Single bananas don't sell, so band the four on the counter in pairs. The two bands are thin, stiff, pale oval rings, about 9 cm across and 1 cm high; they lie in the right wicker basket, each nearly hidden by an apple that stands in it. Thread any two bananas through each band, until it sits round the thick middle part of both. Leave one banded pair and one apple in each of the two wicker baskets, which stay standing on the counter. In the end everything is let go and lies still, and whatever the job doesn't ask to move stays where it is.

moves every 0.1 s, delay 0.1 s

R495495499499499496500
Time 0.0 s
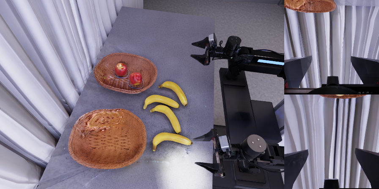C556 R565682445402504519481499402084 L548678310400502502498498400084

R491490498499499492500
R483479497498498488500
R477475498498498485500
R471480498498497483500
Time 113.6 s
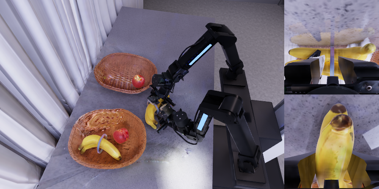C556 R520736390469591474567501426038 L522732377440545566426501432028

L497493501
L498496501
L505494494
L511490487
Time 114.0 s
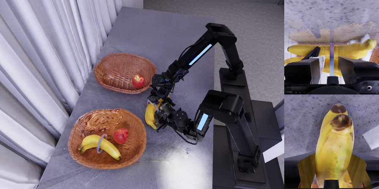C556 R520736390468591474567501426038 L522730378439543566426500432028

L516483481
L518479479
L517480482
R500493500 L515485485
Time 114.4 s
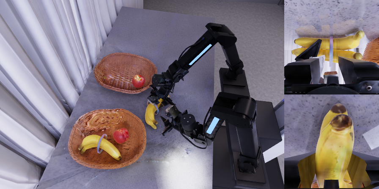C556 R520736390468591474567501426038 L528723370438542567427501432028

R500486500 L513486487
R501480500 L507492492
R497477499 L503499497
R495478498 L502503499
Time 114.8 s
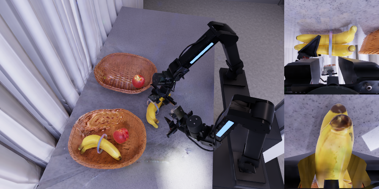C556 R522734391471592474567500426038 L531717367438541567427501432028

R495482499 L501502500
R496486499
R495487499
R495485498
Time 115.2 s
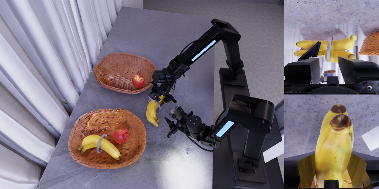C556 R522730391471592474567500426038 L532718366439542567427501432028

R494484498
R494484498
R495485498
R495488498
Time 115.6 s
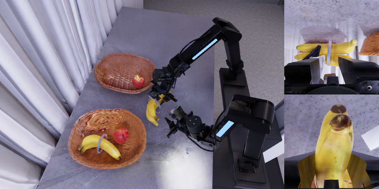C556 R522727391471592474567500426038 L532718366439542567427501432028

R495491498
R495492498
R495492498
R495492499
R495492499
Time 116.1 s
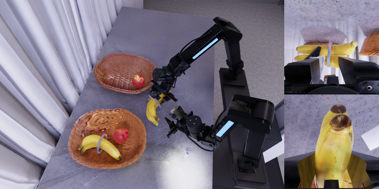C556 R522726391471592474567500426038 L532718366439542567426501432028

R496494499
R497497499
R498498499
R498499500
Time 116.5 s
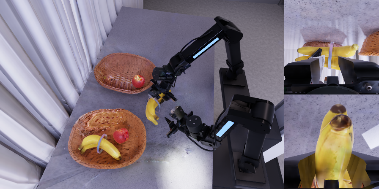C556 R521725391469591474567501425038 L532718366439542567426501432028

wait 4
R496492505500504500490
R492484511500507500490
R486475523500513500490
R482471532500518499490
R481477535500518498490
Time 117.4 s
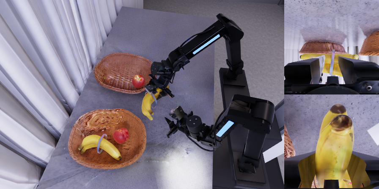C556 R516717395465591477558502419037 L532718366439542567426501432028

R483485533500516498490
R486492528500513498490
R486498528500513497490
R483501530500514497490
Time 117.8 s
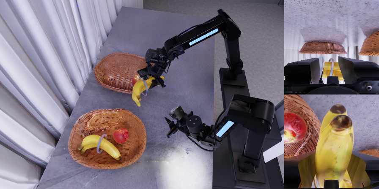C556 R508710407460590484541501409037 L532718366439542567426501432028

R482502532500514498490
R482503533500513498490
R482503532500513498490
R482504532500513498490
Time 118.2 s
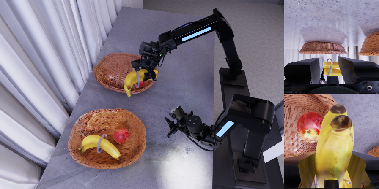C556 R500709419459591490525501403037 L532718366439542567426501432028

R482504532500514498490
R482504532500514498490
R483504532501513498490
R483507532501514498490
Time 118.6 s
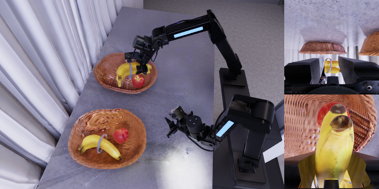C556 R491708431458590496508500400037 L532718366439542567426501432028

R483510533500514498490
R484511531500514498490
R486518528500514498490
R487525526500514498490
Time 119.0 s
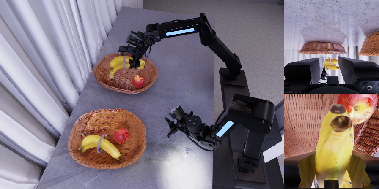C556 R483710443457590504490499400037 L532718366439542567426501432028

R488528523500514498490
R491531519500512498490
R494531516500509498490
R495529513501507499490
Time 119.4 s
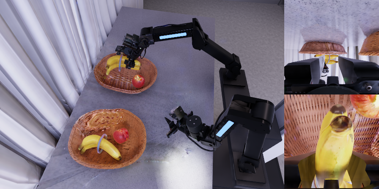C556 R479720450459591509476499403037 L532718366439542567426501432028

R497519509501505499490
R498515505
R499515503
R500518502
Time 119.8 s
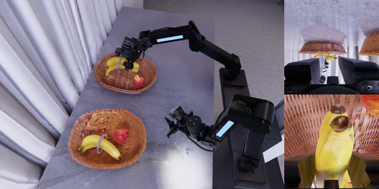C556 R477726453460591511471499404037 L532718366439542567426501432028

R502519502
R502514502
R501512503
R501512503
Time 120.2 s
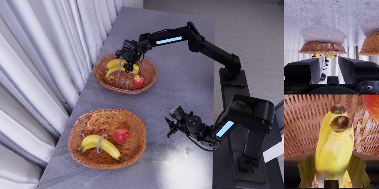C556 R477730453460591511471499404037 L532718366439542567426501432028

R502514502
R502515502
R502513502
R502510502501500499519
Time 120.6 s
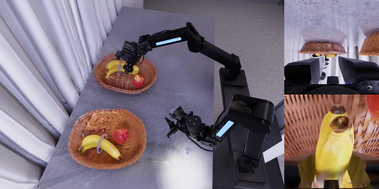C556 R477732453460591511471499404037 L532718366439542567426501432028

R503508502501501499519
R503506502501500499516
R504506502
R503505502
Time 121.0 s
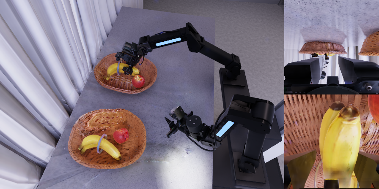C556 R477734452459591511471498404055 L532718366439542567426501432028

R503504502
R503503501
R502503500
R501502500
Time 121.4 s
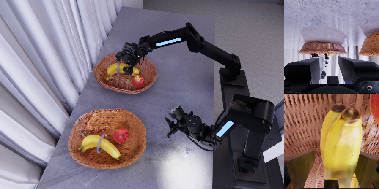C556 R477734453460591512471499404055 L532718366439542567426501432028

hold
hold
R503492499 L500500499500500500540
R506483498 L500500500500500500540
R508471498 L500500500500500500540
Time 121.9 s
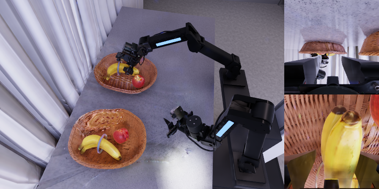C556 R478734453461591512471500404055 L532718366439542567426501432053

R508462498 L500500499500500500520
R506474498 L500500499500500500508
R509476497
R514473496
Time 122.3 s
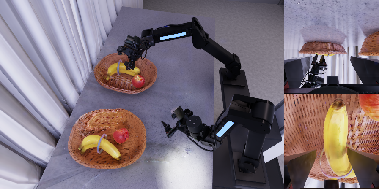C556 R481722453460591512471500404055 L532718366439542567427501432082

R510475497
R515476499
R525480500
R522479501
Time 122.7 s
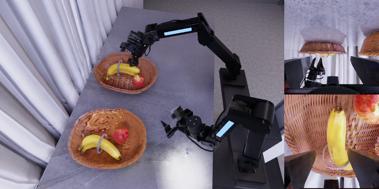C556 R485715452461591512471500404055 L532718366439542567427500432082

R519480503500501502528
R520486503500501501528
R519489502500500501516
R514489502
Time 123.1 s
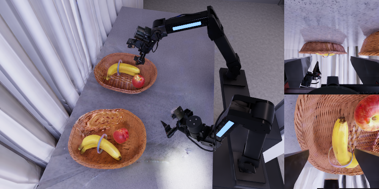C556 R496708452462592512470500405082 L532718366439542567426501432082

R510490502
R505493501
R504494500
R504494500
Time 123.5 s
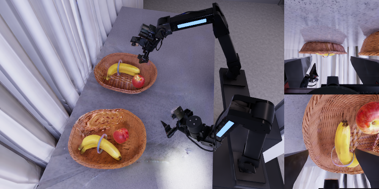C556 R500706453462591513470501404083 L532718366439542567426501432082

R505493500
R505493500
R505493500
R505493500
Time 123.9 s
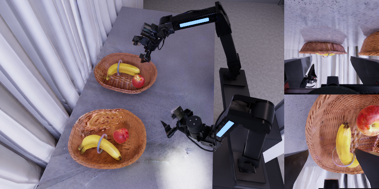C556 R503705453462591513470501404083 L532718366439542567426501432082

R503495499
R500496499
R498497499
R498497499
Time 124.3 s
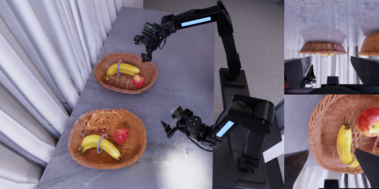C556 R504704454461591513470501405083 L532718366439542567426501432082

R498497499
R498497498
R499497499
R499498499
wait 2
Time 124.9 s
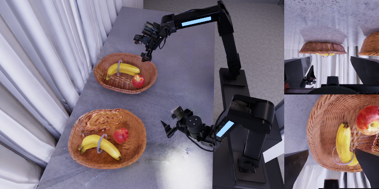C556 R504703453460591512471500404083 L532718366439542567426501432082

hold
hold
hold
hold
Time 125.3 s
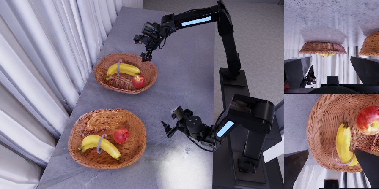C556 R504703453460591512471500404083 L532718366439542567426501432082

hold
hold
hold
hold
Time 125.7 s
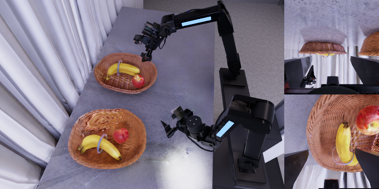C556 R504703453460591512471500404083 L532718366439542567426501432082

hold
hold
hold
hold
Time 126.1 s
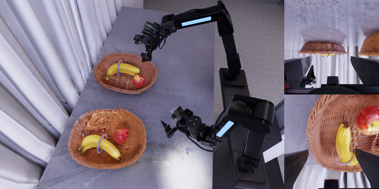C556 R504703453460591512471500404083 L532718366439542567426500432082

done
